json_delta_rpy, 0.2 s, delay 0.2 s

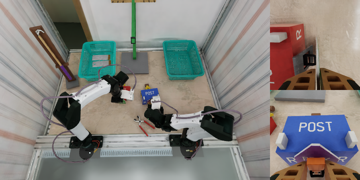R 226 -109 71, 89 12 -45, 13 -99 0, 19. L 248 98 89, 9 -12 -99, -99 7 -10, 3. Camera -172 -3 950, 49 0 -87, -1 -100 -1

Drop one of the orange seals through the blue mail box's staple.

{"right": {"grip": 0.14}, "left": {"position": {"x": -0.4, "y": -0.1, "z": 0.0}, "grip": 0.00}}
